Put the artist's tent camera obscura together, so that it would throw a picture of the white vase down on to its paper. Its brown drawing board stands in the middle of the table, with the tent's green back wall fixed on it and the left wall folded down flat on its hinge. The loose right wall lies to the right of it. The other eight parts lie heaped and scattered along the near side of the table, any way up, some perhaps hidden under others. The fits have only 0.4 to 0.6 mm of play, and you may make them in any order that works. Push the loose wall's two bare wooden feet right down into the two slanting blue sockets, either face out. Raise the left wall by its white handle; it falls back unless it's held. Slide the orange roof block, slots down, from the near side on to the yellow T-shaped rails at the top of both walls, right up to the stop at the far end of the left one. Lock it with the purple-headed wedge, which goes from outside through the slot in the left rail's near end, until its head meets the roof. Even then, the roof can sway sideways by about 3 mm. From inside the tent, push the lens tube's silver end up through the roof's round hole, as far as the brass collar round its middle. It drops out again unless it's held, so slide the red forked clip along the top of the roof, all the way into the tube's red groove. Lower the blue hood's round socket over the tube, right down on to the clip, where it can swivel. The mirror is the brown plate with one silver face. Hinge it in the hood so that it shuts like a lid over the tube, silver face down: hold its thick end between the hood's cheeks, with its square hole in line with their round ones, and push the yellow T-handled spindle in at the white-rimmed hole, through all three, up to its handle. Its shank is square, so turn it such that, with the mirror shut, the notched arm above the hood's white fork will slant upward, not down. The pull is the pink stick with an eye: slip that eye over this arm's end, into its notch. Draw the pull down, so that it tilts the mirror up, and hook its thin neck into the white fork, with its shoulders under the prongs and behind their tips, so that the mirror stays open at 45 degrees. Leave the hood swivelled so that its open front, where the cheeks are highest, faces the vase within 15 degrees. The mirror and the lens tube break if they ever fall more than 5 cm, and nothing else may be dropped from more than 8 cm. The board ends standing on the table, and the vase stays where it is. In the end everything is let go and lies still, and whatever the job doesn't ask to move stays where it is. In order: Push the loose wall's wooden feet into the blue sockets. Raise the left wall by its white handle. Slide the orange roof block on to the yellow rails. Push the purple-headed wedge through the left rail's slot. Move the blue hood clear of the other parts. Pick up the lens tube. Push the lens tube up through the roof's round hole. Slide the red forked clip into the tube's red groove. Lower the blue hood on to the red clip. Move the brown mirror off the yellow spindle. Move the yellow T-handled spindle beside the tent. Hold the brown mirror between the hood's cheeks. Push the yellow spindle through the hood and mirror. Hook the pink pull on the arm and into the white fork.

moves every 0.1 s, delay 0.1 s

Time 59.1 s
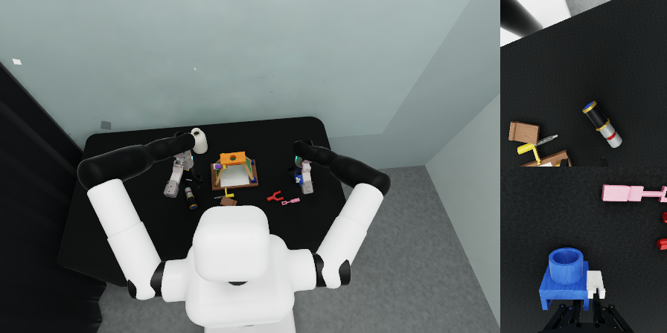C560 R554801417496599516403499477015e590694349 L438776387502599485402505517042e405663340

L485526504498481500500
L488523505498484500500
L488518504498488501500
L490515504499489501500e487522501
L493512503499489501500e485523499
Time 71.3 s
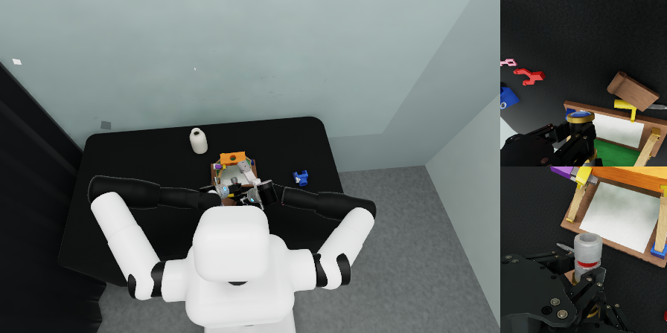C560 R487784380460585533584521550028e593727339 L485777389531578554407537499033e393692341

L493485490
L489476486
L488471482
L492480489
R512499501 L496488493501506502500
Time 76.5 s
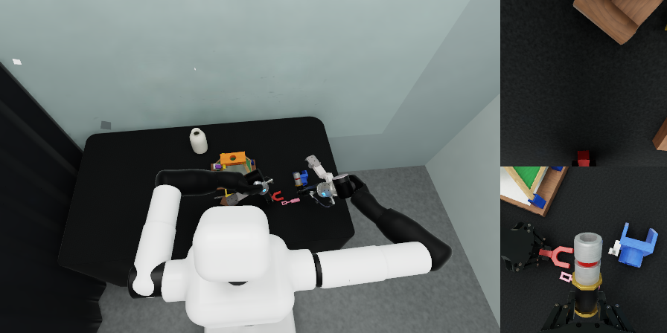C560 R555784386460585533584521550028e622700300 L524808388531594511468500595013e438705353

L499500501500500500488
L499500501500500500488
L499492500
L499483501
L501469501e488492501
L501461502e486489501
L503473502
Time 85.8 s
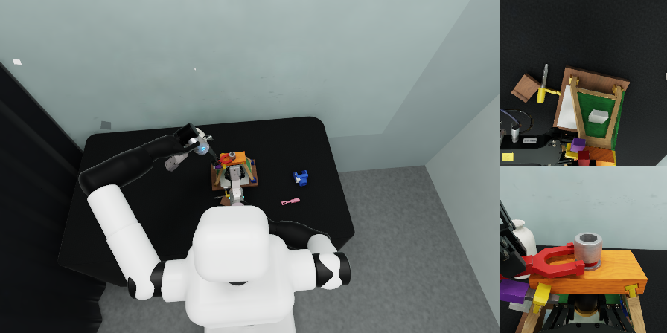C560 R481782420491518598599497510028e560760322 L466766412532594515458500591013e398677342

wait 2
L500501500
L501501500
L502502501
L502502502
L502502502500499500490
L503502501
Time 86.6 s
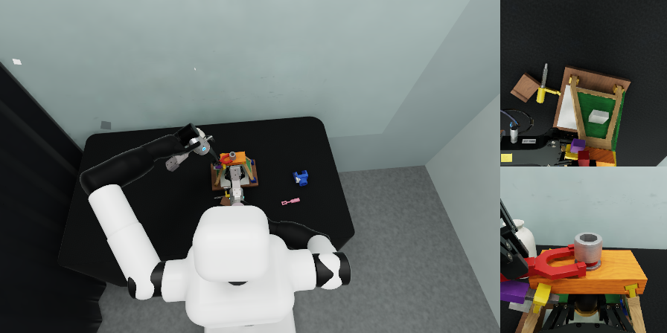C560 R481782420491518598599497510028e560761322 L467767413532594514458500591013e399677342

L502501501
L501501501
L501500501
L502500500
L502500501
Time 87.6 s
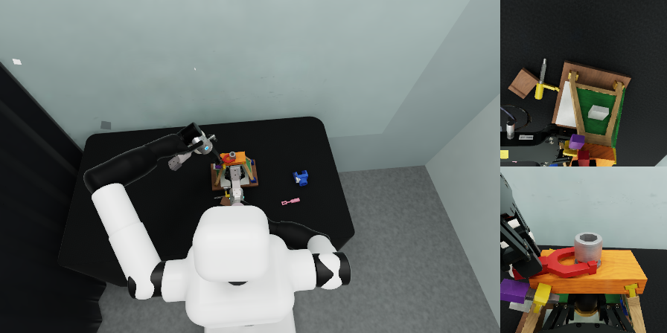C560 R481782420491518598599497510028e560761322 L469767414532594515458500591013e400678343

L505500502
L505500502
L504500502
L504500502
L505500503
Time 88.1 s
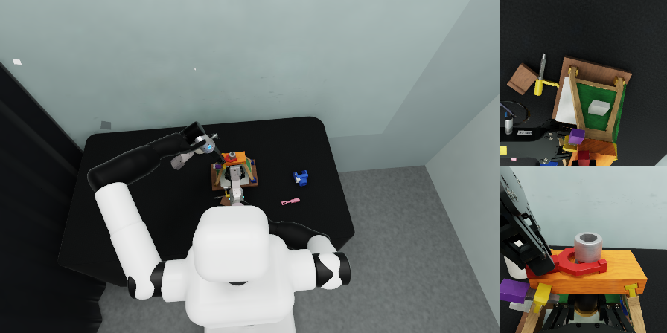C560 R481782420491518598599497510028e560761322 L471767415532594515458500591013e403678344

L505500503
L505500502
L504500502
L503500501
hold
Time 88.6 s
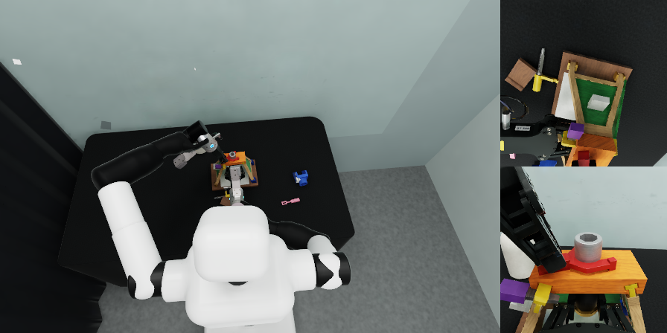C560 R481782420491518598599497510028e560761322 L473767416532594515458500591013e405679346

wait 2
R500500500500499500514 L501500501500500500514
R500500500500499500507 L501500501500500500509
R501498487500500500505 L497490499500500500507
R505502473 L492481497
R504501463496499499500 L486476497
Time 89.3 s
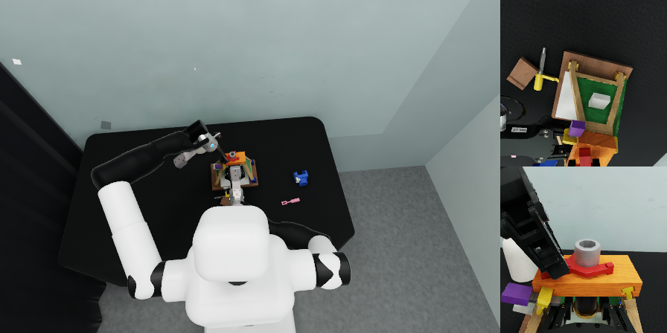C560 R481779417491516598599498510035e561761320 L473765416532594514458501591022e404678345

R504501461494499499500e511510471 L482478497
R504501470495499499500e506510472 L484484498
R513506479488500499486 L477496499
R522507486482499498486 L469504498
R532503493483499498490 L476505499
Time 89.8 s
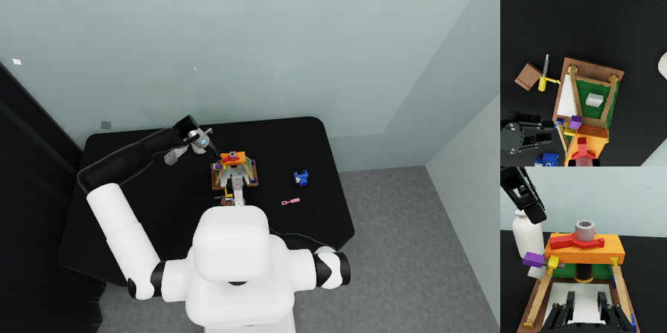C560 R484779403489529595599497512026e566764311 L465758414532594515458500591022e399673341

R538503498485499498500e519499483 L490501500
R535504500487500498500e513501482
R534507500488500499500
R536507502488499498500
R540506504488500497500
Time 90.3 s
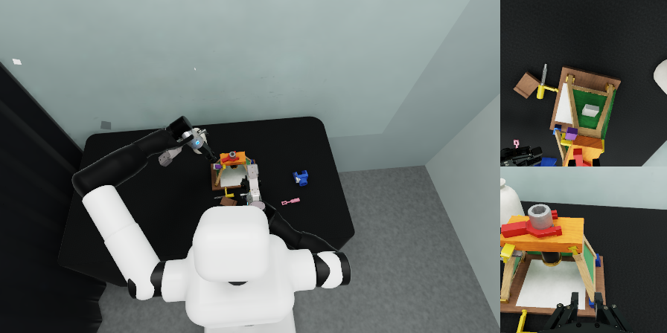C560 R500780403489552585599497515021e575763306 L461758414532594515458500591022e396673339

R526503503493500498500e507499492
R526504503494500499500e506499492
R530509502490499500500
R540507506489500498500
R527504504493500498500
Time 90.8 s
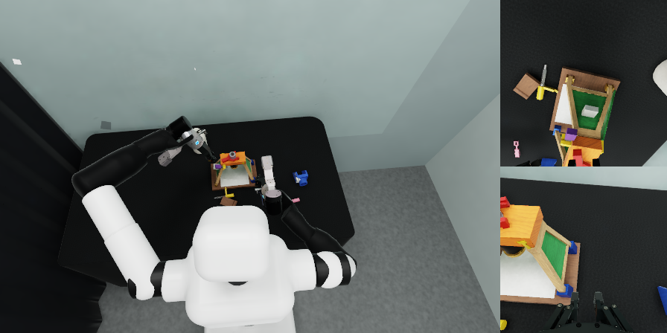C560 R515782405489565575599497516021e581761305 L461758414532594515458500591022e396673339

R527503505494500498500
R532507505491499499500
R541506509490500498500
R528504506493501498500
R527504506493501499500e523481512
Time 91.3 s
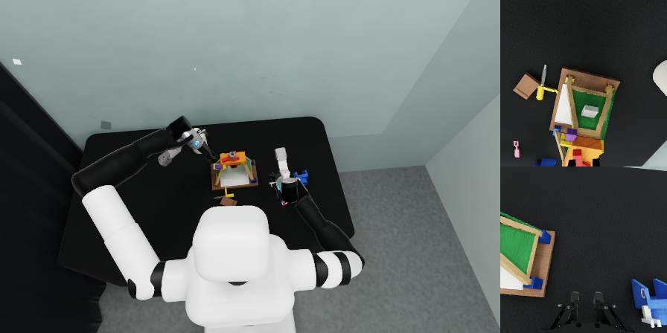C560 R530783408491574566598497517021e587757307 L461758414532594515458500591022e396673339

R530507505490499499500e530473516
R545505510490500496500
R528504506494500498500
R527503506493500498500e518478511
R531506505489499499500e521471517
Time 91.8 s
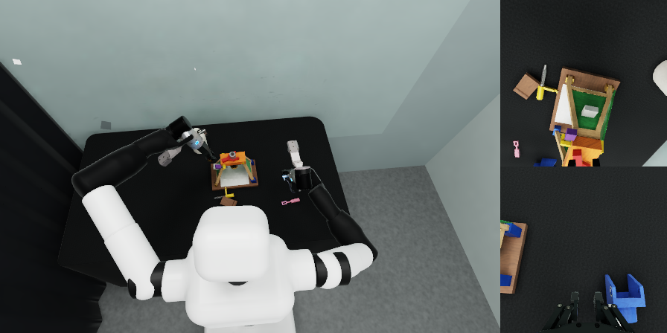C560 R543785411491583555598498519021e595748313 L461758414532594515458500591022e396673339

R542504510489500497500
R528504506492500498500
R521504504492500499500e509479514
R519505503490499499500e510476516
R525502505491500497500
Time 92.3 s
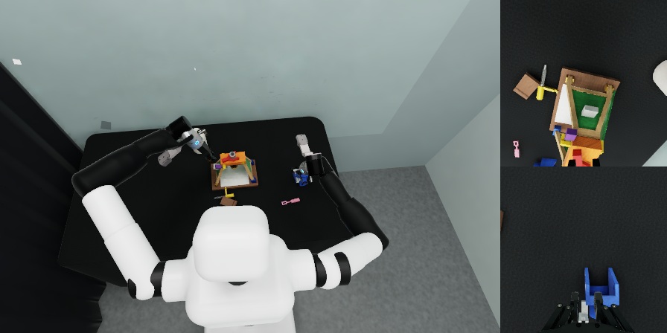C560 R555787414493591541598498521021e601737320 L461758414532594515458500591022e396673339

R518502504493500499500
R515503502494500499500
R512503500495500499500
R510502500493500499500
R510503500491500499500
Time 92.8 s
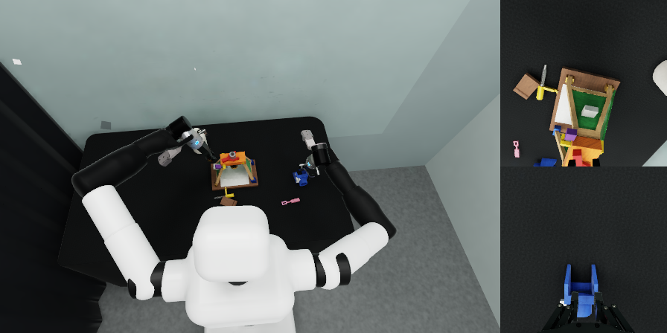C560 R561787417495594533598498521021e604729326 L461758414532594515458500591022e396673339

R513501502491500498500
R513501501491500498500
R511500501493500498500
R508499501496501498500
R503500499
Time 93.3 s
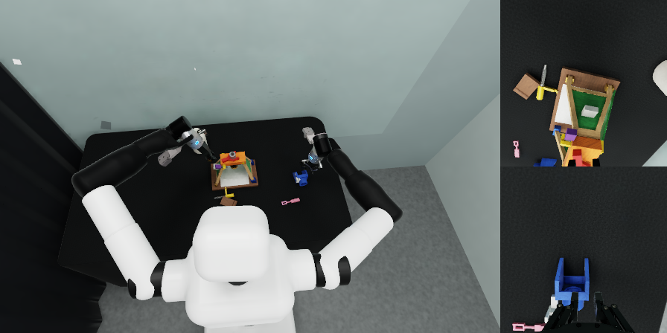C560 R565787417497598519598499522021e604714334 L461758414532594515458500591022e396673339

R501502498
R501502498
R501502498
R501502498
hold
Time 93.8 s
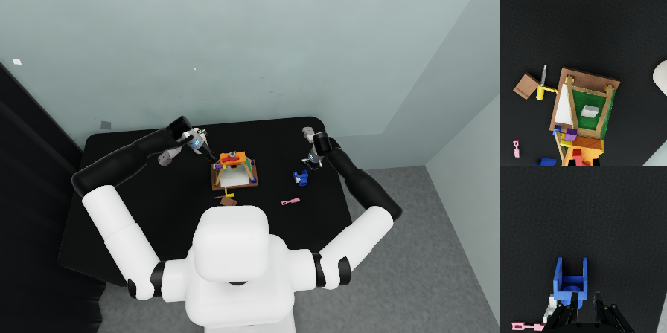C560 R566787417497598518598499522021e603713335 L461758414532594515458500591022e396673339

hold
R500511500
R500522502500500501500
R498528503
R498528503e494500507
R498523503e495494508
R502517504
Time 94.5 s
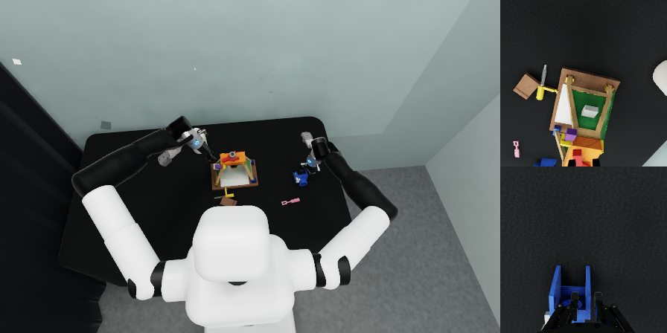C560 R565799418496598517598500522021e601715336 L461758414532594515458500591022e396673339

R501508503500499500480
R499503501500499500480
R500501500500500500489
R500500500500500500495
R500500500500500500495
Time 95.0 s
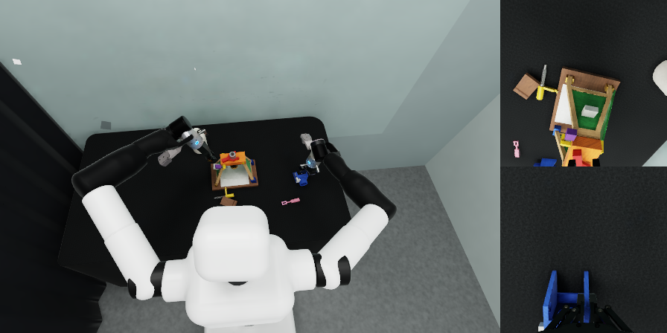C560 R565802419496598517597500522006e601714338 L461758414532594515458500591022e396673339

R500500500500500500495
R500492500
R500483500
R500469502
R501459503e507473500
R501471504e505478501
R504487504
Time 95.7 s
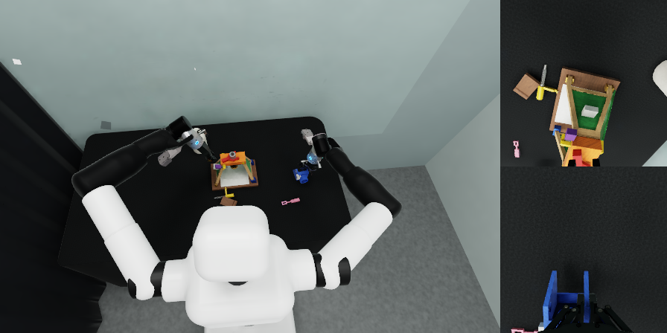C560 R565791418495599516597501522006e602710337 L461758414532594515458500591022e396673339

R502499500
hold
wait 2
R497497502507498503495
R493495502514496506495
R486491498515495508495
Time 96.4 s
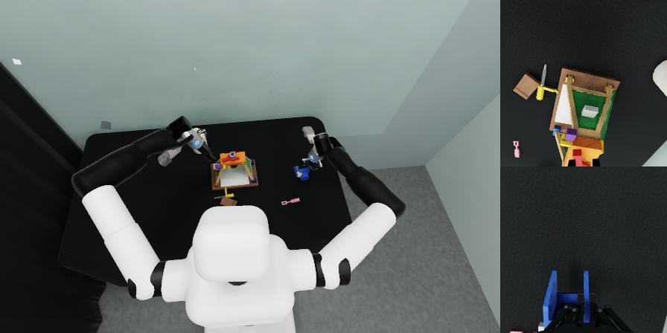C560 R564788420493597524597501524006e605707335 L461758414532594515458500591022e396673339

R480487498515495509495
R473482500516494509495
R470480500516494508495
R463476500515494508495
R460473500515495508495
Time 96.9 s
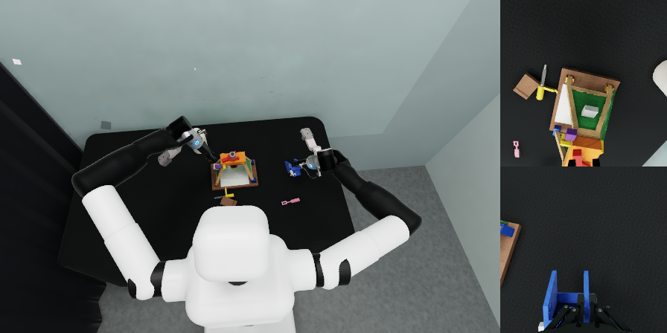C560 R552780421476584549594507534006e613707324 L461758414532594515458500591022e396673339

R456470501516494508495
R455470501516494508495
R453470501515494508495
R453470501515495508495
R451470501515494508495
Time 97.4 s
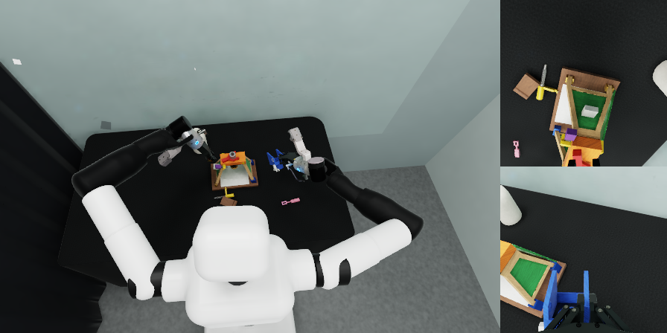C560 R531764422460562567589509545006e614708322 L461758414532594515458500591022e396673339

R450471500515494508495
R451471501515494508495
R451472501515494508495
R457477501514495508495
R461482499513495507495
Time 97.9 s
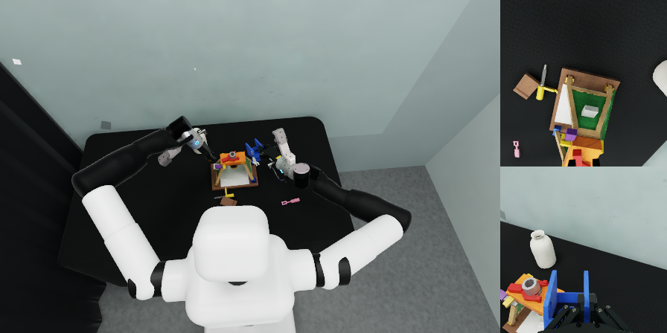C560 R507748423446535576583508556006e609713327 L461758414532594515458500591022e396673339

R472490499509496505495
R472490501511496506495
R472489502513496507495
R478496499508496505495e489517506
R482498500509496505495e489518504
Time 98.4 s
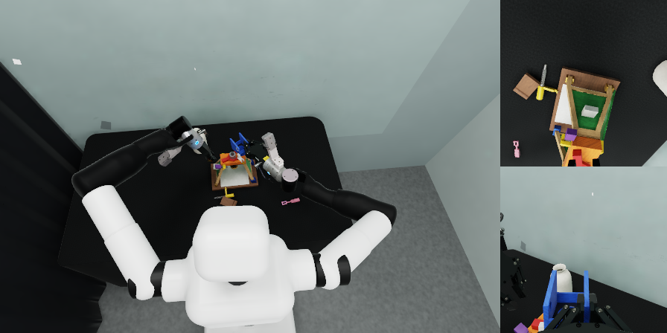C560 R493741423437511577578504563006e603719333 L461758414532594515458500591022e396673339

R482496501511496506495
R485500500508497504495
R489505500510497505495
R490506500513496507495
R493511500507497504495
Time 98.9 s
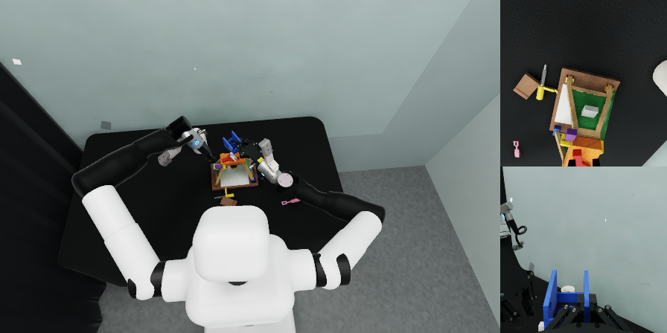C560 R486738423432489573573499568006e598726335 L461758414532594515458500591022e396673339

R497510501502499501495
R499507500
R499509499501499501495
R498509499
R498510500
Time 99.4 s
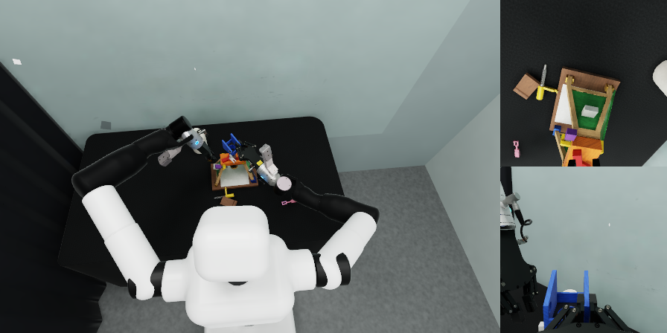C560 R485742423431483571572497569006e595730335 L461758414532594515458500591022e396673339

R498507499501499500495
R499504499
R499502500
R498501499
R498501499
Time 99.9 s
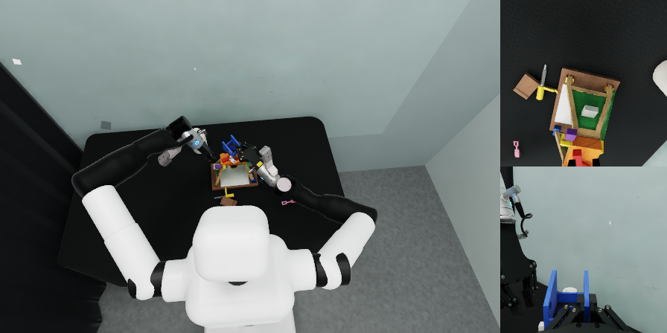C560 R485745423431483570572497570006e594731335 L461758414532594515458500591022e396673339

hold
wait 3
R500502500
R500503500
R500504499
R500503499499500500495
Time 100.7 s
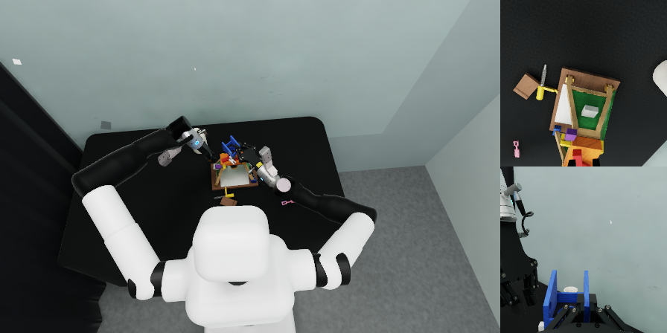C560 R485745423431482570572497570006e593732335 L461758414532594515458500591022e396673339

R500503500
R500502500
R500502500
R500502500
R500502500
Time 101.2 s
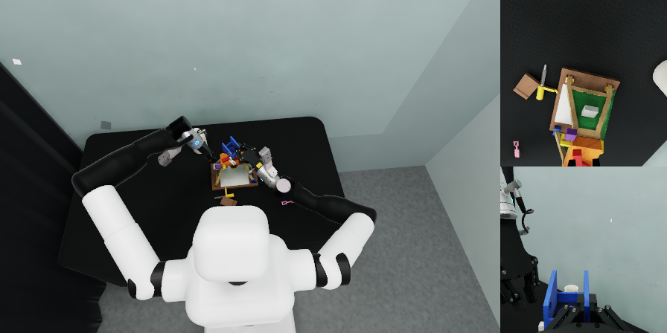C560 R485747423431483570572497570006e593732335 L461758414532594515458500591022e396673339

R500502500
hold
R500502500
R500504500
R501506500
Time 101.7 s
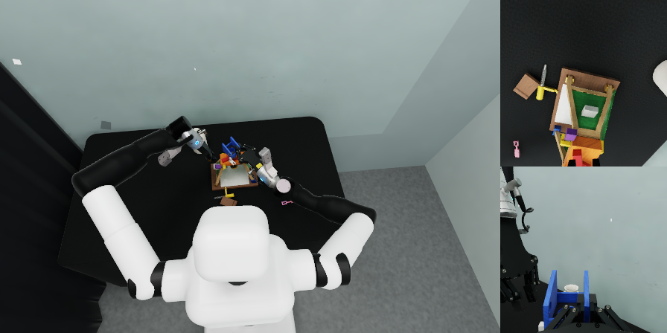C560 R484747423431483570572497570006e593732335 L461758414532594515458500591022e396673339

R501507501
R501506501
R500506500
R501506500
R501506501
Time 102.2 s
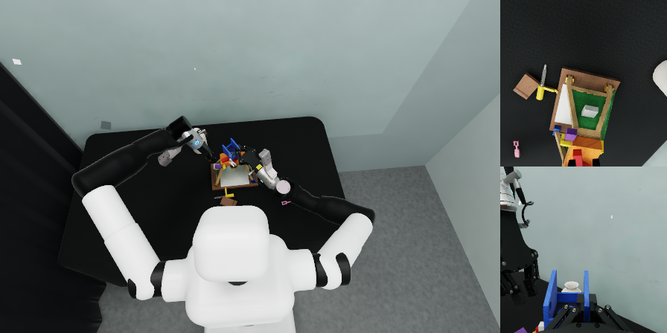C560 R485750423431483570571497570006e592733335 L461758414532594515458500591022e396673339

R500506501
R500504501
R501502501
hold
hold
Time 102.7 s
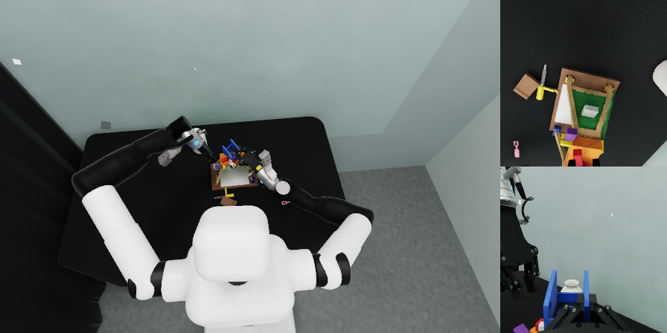C560 R484751423431483570571497570006e592734335 L461758414532594515458500591022e396673339

R501501500500500500514
R501501500500500500509
R501500500500500500507
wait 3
R509502489
R519504479
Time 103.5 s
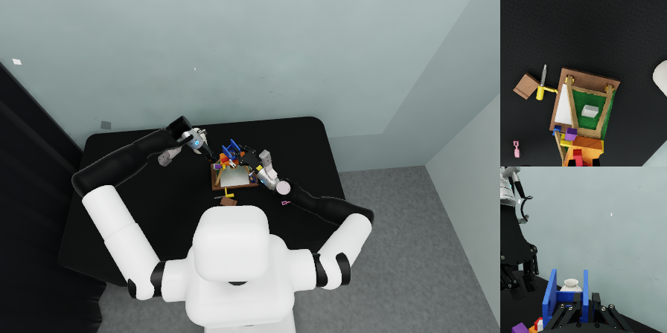C560 R485752423431483570571497570015e592734335 L461758414532594515458500591022e396673339

R521510477496499493500
R516511478492497488500
R510510478491496485534
R506514476491495484534
R501518474491495484523
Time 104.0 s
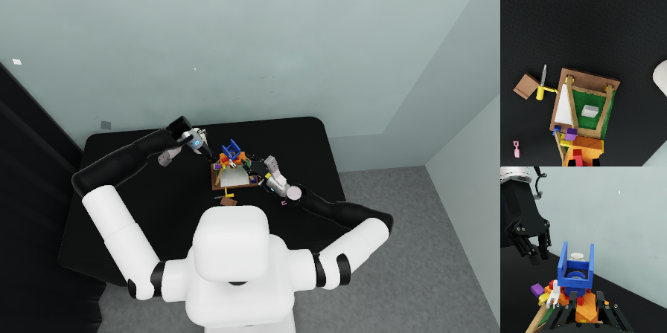C560 R493758412427503568567493573033e604726328 L461758414532594515458500591022e396673339

R499522474491496484506
R498512483494497491500
R497513484495497491500
R495521479493497487500
R495517481494497490500
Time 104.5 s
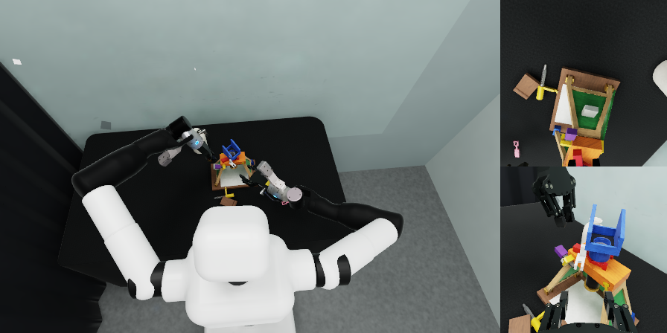C560 R493768401426530561560488579047e608720326 L461758414532594515458500591022e396673339

R494516482495497491500
R494523480493497488500
R492518481494497490500
R490517482494496490500e493506506
R490522479492496487500e490508510
